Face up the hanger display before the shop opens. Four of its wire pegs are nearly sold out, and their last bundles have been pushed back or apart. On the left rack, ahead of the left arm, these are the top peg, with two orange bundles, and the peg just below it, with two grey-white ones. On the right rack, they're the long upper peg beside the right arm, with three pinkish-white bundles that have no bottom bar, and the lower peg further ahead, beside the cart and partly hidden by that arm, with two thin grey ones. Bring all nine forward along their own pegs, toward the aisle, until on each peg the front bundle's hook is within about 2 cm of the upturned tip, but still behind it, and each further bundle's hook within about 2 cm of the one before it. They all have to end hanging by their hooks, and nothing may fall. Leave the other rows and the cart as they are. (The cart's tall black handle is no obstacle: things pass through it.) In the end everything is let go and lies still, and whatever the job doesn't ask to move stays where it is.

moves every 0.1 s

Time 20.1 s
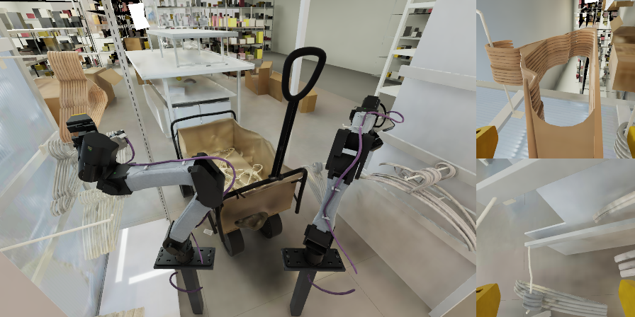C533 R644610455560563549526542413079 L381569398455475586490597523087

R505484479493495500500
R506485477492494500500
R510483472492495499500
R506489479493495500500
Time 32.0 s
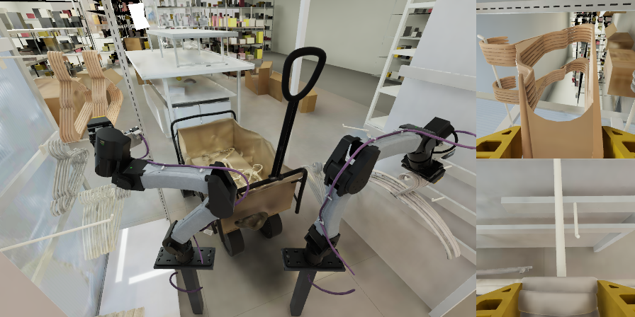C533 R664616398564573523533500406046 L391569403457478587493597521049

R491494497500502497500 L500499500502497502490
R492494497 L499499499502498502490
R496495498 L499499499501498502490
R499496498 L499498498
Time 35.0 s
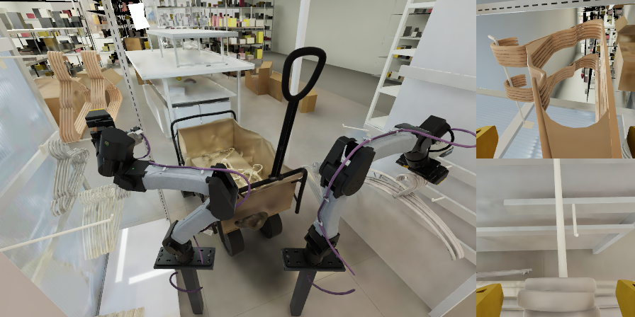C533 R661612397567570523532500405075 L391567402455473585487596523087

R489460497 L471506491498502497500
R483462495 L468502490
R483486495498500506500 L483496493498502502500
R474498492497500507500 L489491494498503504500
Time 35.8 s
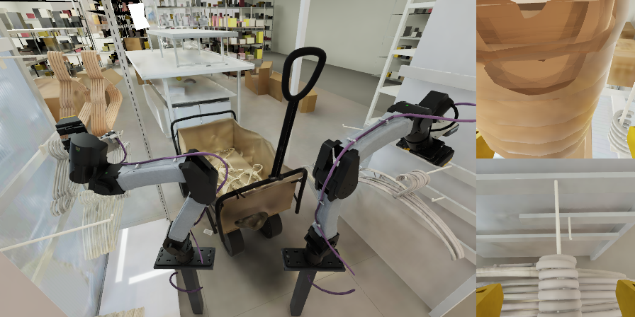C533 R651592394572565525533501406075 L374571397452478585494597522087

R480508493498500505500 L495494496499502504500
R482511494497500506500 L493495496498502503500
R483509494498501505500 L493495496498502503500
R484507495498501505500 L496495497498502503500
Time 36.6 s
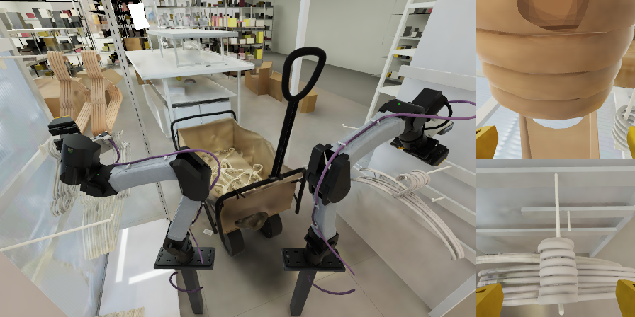C533 R644590391572565526533500406075 L370570396453478585493597522087

R490508496498501504500 L497496496
R492510497498501505500 L499497497
R495512498498501505500 L500496498498501502500
R496512498498501505500 L500497498498501502500
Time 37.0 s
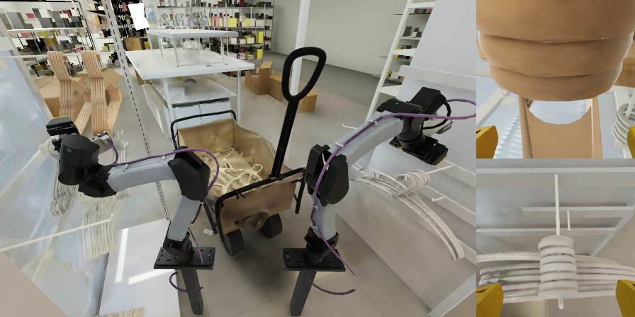C533 R642589391572564526534500406075 L370570395453477585493597522087

R496512498498501505500 L500497498
R496511498498501505500
R497510499498501505500
R498507499499501503500
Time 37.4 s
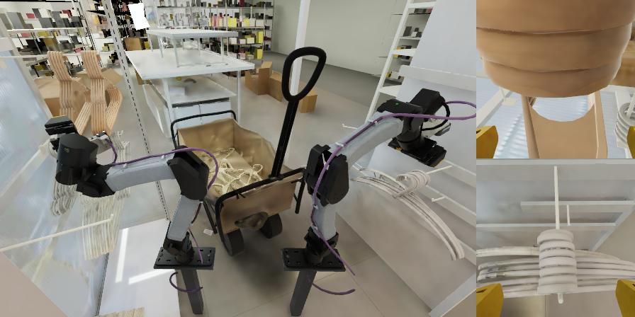C533 R641591390570567525533500406075 L369570395454478586492598521087

R499505500
R501503500
hold
hold
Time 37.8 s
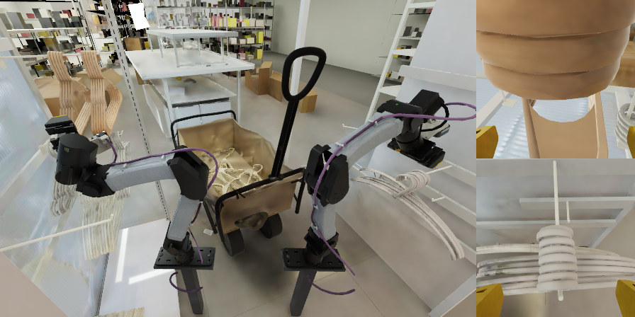C533 R641592390570568524533500406075 L370569395454478586492598521087

hold
L500500500500499501460
L500500500500499501460
L500500500500499501461
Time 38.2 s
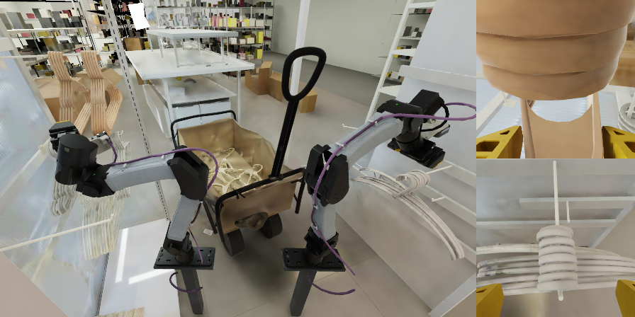C533 R641592390570568524533500405075 L370569395454478586491598520050

L500500500500499500479
L500500500500500500481
L500500500501500499482
L500500500501500499482
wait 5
L501494501503500501490
L502488502505500502490
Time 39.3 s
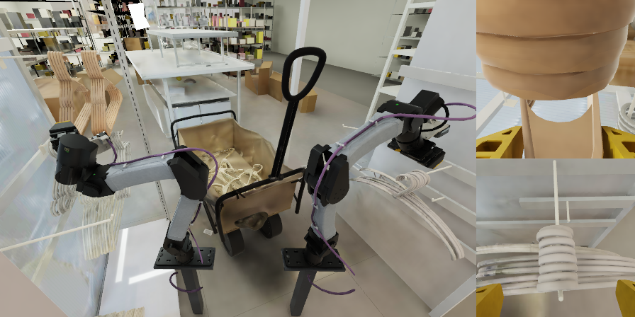C533 R641593390569568524533500405075 L370569395454478586492598520048

L510488505505500502490
L518488507504499503490
L526489508503499504490
L529488507503499505490
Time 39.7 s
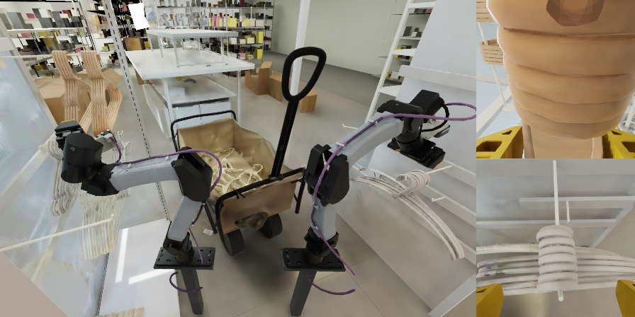C533 R641593390569568524533500405075 L374569397456477587494597522048

L525489505502498505490
L518492504502497503490
L512495502502496502490
L508495501502495502490
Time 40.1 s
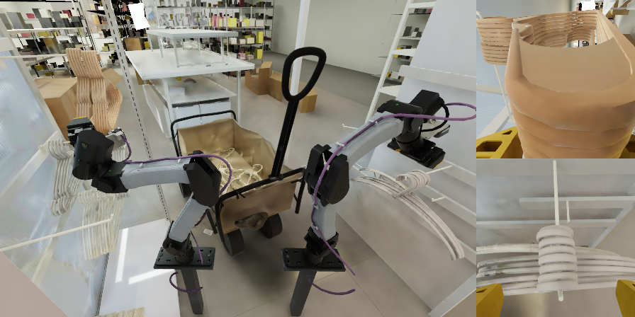C533 R641593390569568524533500405075 L380568399458477588493597522048

L506497500502495502490
L506499499501496503490
L506501499501496503490
L507501499501496504490
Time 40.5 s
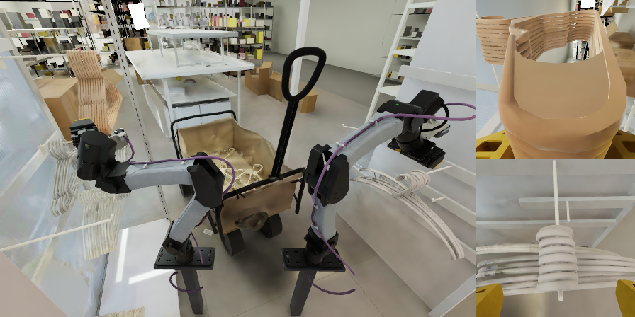C533 R641593390569568524533500405075 L381569400457477587494597522048

L506499500501497503490
L504498500500498503490
L503498500500498503490
L503498500500498503490
L503497500500498503490
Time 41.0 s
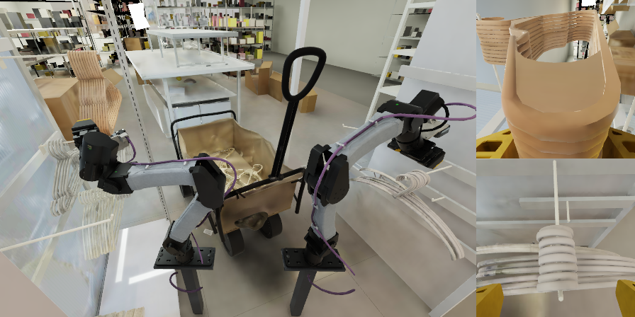C533 R641593390569568524533500405075 L382569399456477587493597522048

L503497500500498503490
L503497500
L502498500
L501498500
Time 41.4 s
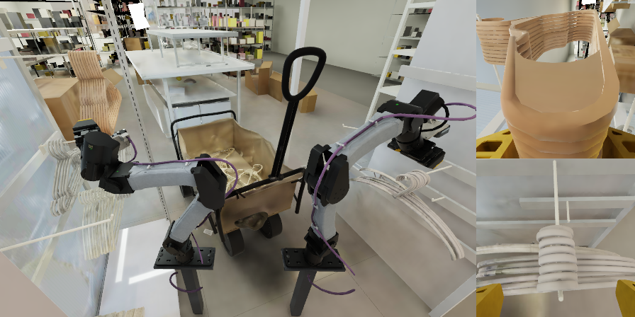C533 R641593390569568524533500405075 L382569400455477586492597522048

L501498500
L501498500
L501498500
L501498500
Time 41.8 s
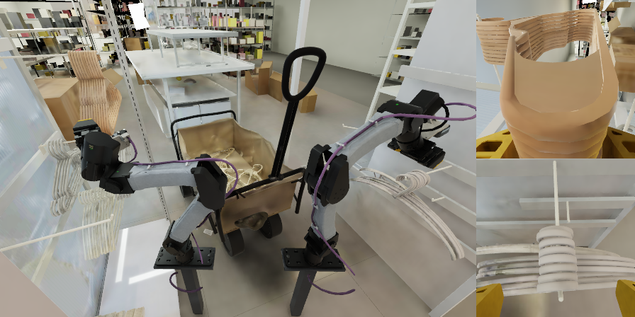C533 R641592390570568524533500405075 L382569400455476586491597522048

L501498500501500501540
L501498500501500501540
L501499500500501500528
L497505501499502497500
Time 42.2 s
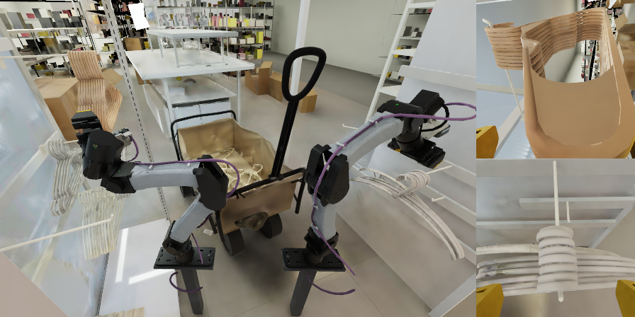C533 R641592390570568524533500405075 L384567399455473585486596523087

L495508501499502495500
L495508501499502495500
L496508501499502495500
L502510489498497495500
